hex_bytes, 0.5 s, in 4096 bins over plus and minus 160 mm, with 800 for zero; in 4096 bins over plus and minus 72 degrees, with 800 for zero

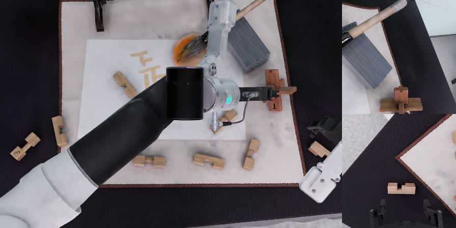R 289 791 193, 0 100 0, -76 0 65, 70. L 167 794 301, 63 72 29, 77 -59 -24, 9. Camera 860, -2 95 31, 100 2 0

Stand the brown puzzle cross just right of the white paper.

80080080080080080000081C81D8157F48067FAFFF
